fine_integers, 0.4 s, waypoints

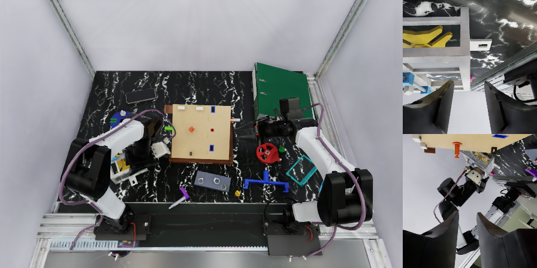R 276 -117 210, 27 79 -56, -77 -18 -62, 24. L 198 289 80, -14 23 -96, -89 -45 3, 43. Camera -178 10 968, 51 1 -86, 0 -100 -1
27608,-11664,20969,-18711,10990,2371,2446,19832,28853,7969,-25452,15772,3753,4296

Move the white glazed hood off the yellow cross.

27597,-11664,20951,-18720,10993,2392,2402,19804,29915,6392,-25404,15816,3214,4348
